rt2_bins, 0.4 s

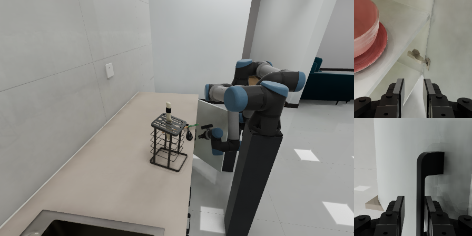R 77 -184 223, 96 -29 0, 29 96 0, 20. L 290 -98 118, 35 -70 -62, -88 -47 3, 20. Camera 328 1123 952, 13 -87 -48, -99 -14 0

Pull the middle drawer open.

0 128 128 128 128 128 128 194 98 192 164 172 156 136 196
